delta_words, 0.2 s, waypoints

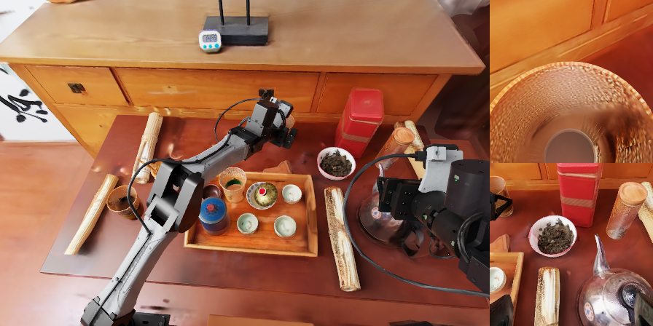R 298 447 249, 5 59 81, 100 0 -7, 79. L 105 650 583, 50 54 67, 80 -1 -60, 97. Camera 698, -2 83 56, 100 3 0

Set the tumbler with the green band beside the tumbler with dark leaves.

R right 0 open 1 L left 2 down 2 away 1 ccw 1 close 5
